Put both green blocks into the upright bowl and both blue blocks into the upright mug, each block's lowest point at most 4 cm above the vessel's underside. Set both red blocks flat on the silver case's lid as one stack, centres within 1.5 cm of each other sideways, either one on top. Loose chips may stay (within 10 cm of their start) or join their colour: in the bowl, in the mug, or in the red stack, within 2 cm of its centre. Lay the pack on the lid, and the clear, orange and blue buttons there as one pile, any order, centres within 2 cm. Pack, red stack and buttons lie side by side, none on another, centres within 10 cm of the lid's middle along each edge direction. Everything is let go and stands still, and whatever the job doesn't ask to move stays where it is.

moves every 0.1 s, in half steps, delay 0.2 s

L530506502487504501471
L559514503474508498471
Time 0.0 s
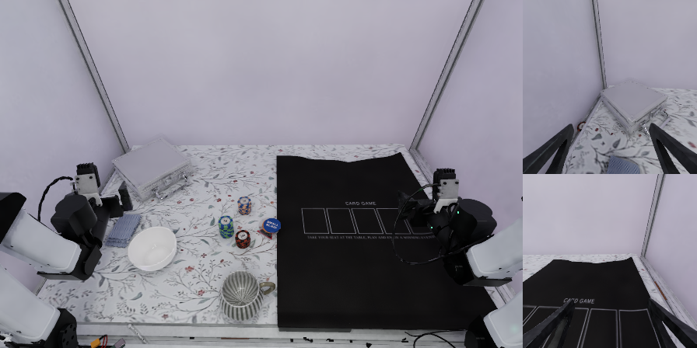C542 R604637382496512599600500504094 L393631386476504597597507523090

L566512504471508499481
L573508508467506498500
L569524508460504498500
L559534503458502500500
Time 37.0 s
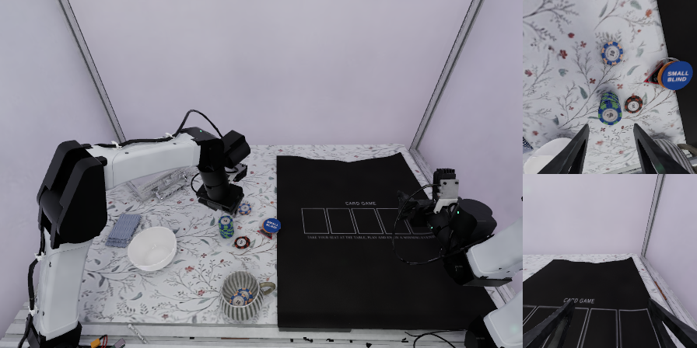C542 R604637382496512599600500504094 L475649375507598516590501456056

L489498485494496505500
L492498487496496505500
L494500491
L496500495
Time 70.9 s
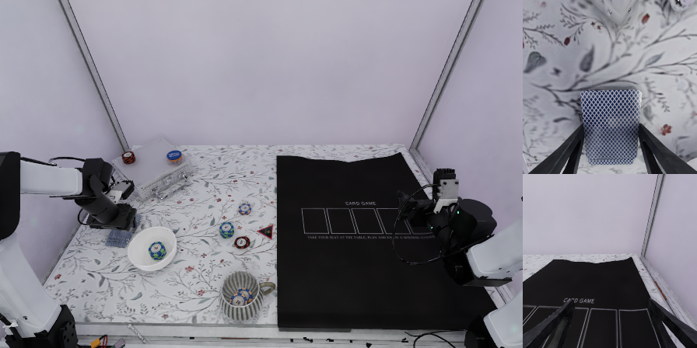C542 R604637382496512599600500504094 L397669378502596528599501489065

L500500500500500500488
L500478500
L500460500
L503418517
L504378535503498500490
L506352574510496500490
L510350591514494501490
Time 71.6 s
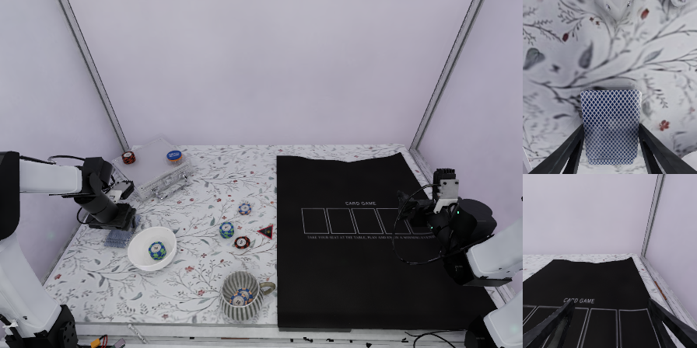C542 R604637382496512599600500504094 L396662382502596527599501489065

L513388584510492500490
L518434575501492498490
L519472566496492499490
L513488539493492500490
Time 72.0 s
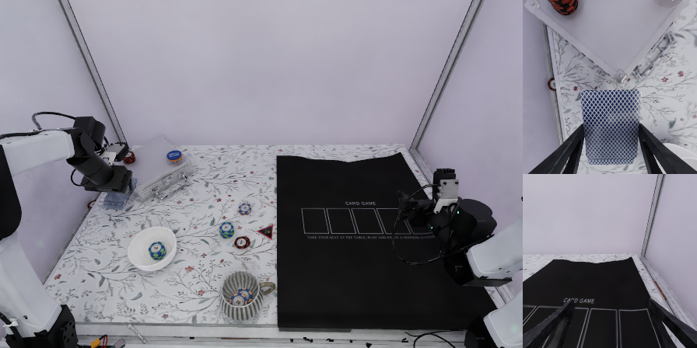C542 R604637382496512599600500504094 L397643397502593538599502490065

L511476550499490502490
L510462561504490501490
L511454584509490501490
L510464564506492502490
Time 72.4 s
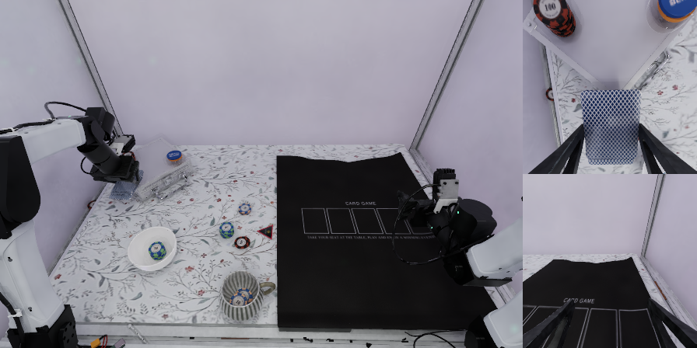C542 R604637382496512599600500504094 L399643405502594535600501492065

L511470560504492501490
L513472561504490501490
L514466579509490501490
L511470560508490503490
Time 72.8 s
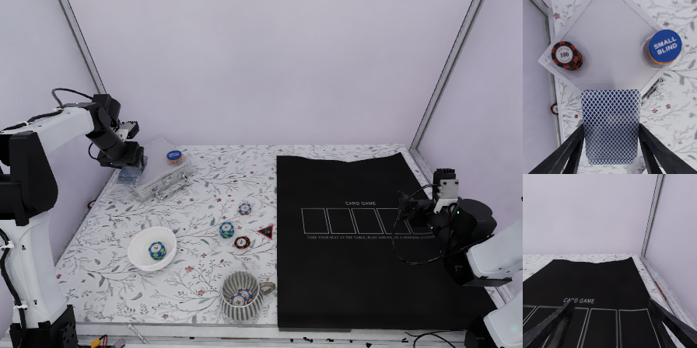C542 R604637382496512599600500504094 L400640419502592540600500494065

L512478558508490503490
L511484560509490501490
L509484553509492501490
L509508539504492501490
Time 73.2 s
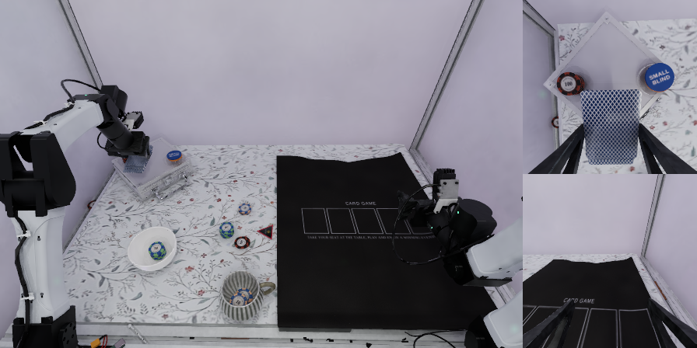C542 R604637382496512599600500504094 L401639428501590543600501496065

L509522519499494502490
L507518515499494502490
L507516515500494503490
L506508512503494502490
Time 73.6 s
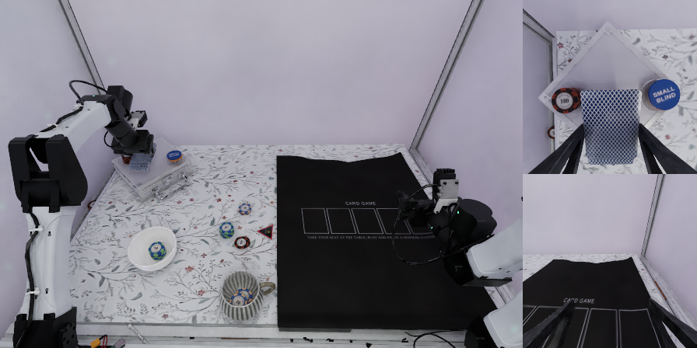C542 R604637382496512599600500504094 L401645433501591541600500497065

L506502512508496503490
L506502512509496501490
L506504512508496503490
L505494514510496503490
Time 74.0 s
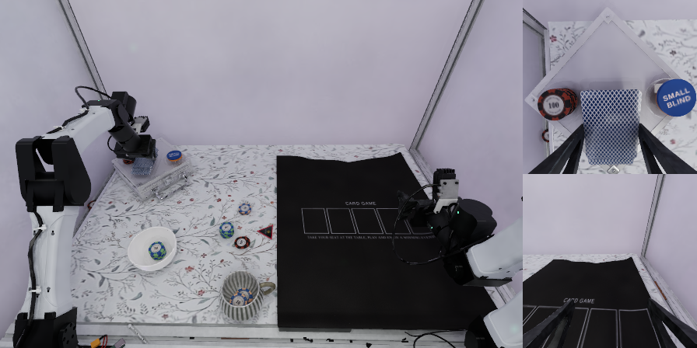C542 R604637382496512599600500504094 L401650432501592540600500497065

L506486519513496502490
L507492515510496503490
L505494516510496503490
L504494515509496501490
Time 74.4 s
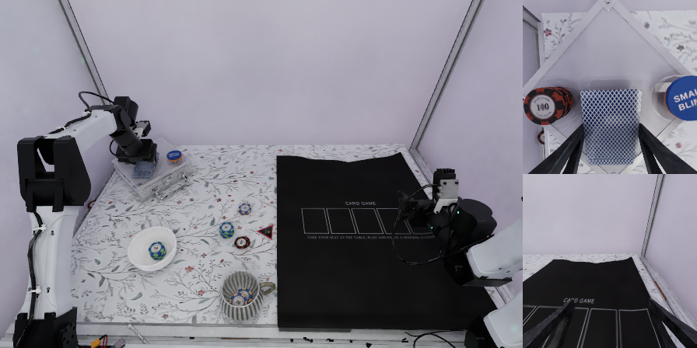C542 R604637382496512599600500504094 L401651432500592540600501497065

L504494515509496501490
L504494515509496501490
L504494515509496501490
L505494514509496501490
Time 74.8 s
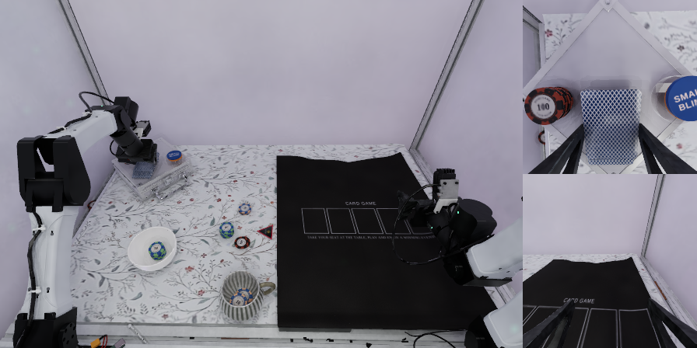C542 R604637382496512599600500504094 L401651432500592540600502497065

L505494514507496500490
L505492511506498499490
L505490506
L504492501
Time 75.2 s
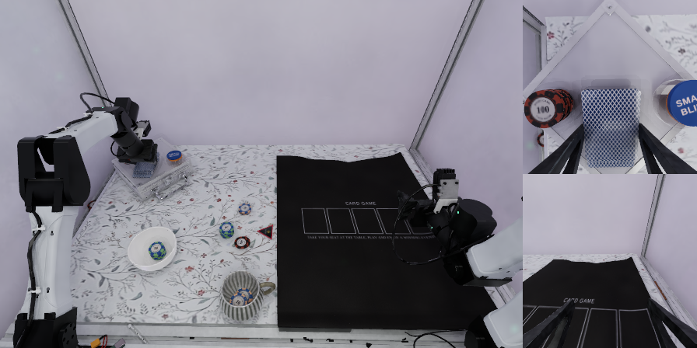C542 R604637382496512599600500504094 L402651434499590543600502499065

L502494497
L499494494
L498494496
L498494496
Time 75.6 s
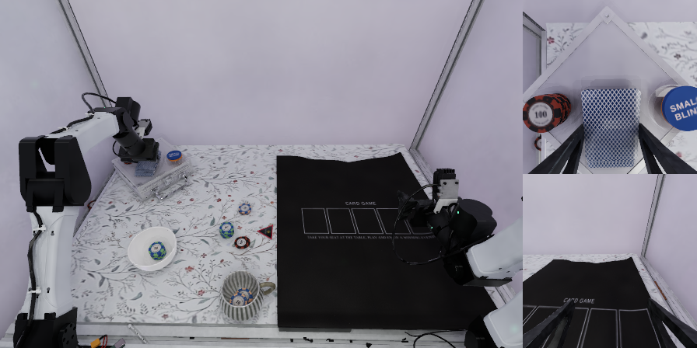C542 R604637382496512599600500504094 L402651434499590544600501499065

L498494496
L498494496
L498494496
L498494499
L497494500
L498494503
L498496503
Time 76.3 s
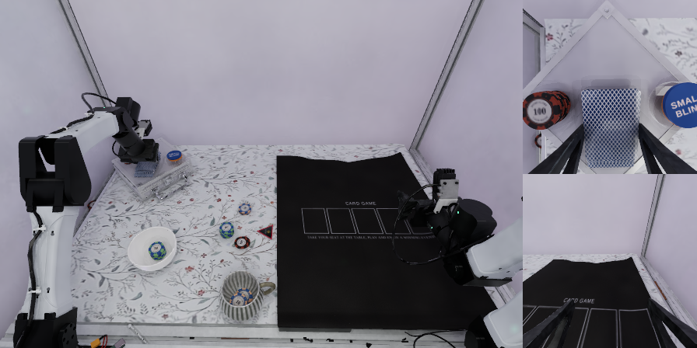C542 R604637382496512599600500504094 L402651434499590543600501499065

hold
hold
hold
hold
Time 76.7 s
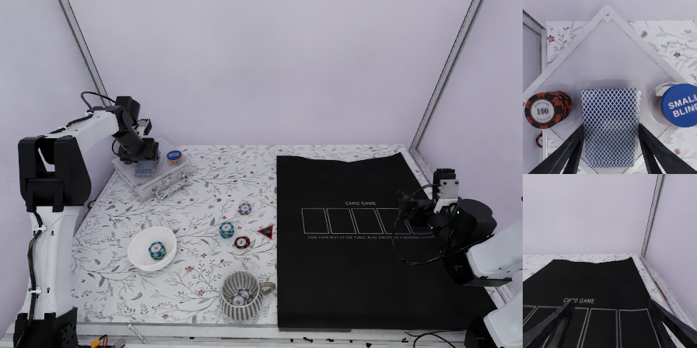C542 R604637382496512599600500504094 L402650434499590543600501499065

hold
L500500500502500501515
L500500500502500501515
L500500500500500500513
hold
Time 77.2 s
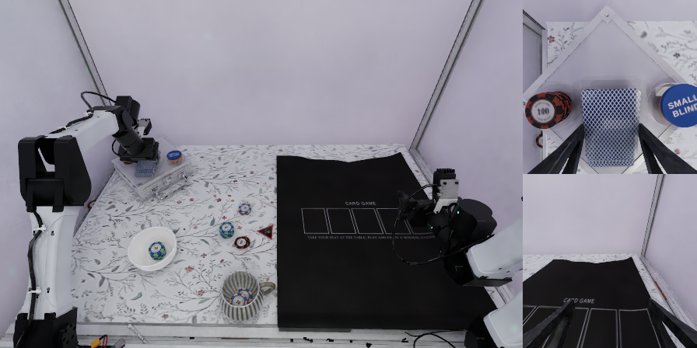C542 R604637382496512599600500504094 L402650434499590543600501499078

hold
hold
L500466500
L500430500
L500418493506500499500
